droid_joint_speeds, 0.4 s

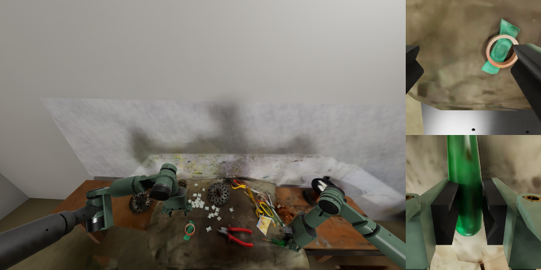R joints 98 -54 -100 -111 51 99 -37, 356 -414 31, 2 9 -100, 97 -26 -1, 17. L joints 38 91 -30 -101 -48 111 -97, 436 117 129, 6 0 -100, 7 -100 1, 66. Torso joints 395. Base. Camera 98 0 805, 85 0 -53, 0 -100 1

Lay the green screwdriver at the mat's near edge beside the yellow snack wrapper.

[0.03, 0.01, 0.07, -0.10, 0.07, 0.15, 0.10, 0.41, 0.00, 0.00, 0.00, 0.00, 0.00, 0.00, 0.00, 0.09, 0.000, 0.000, 0.000, 0.000]
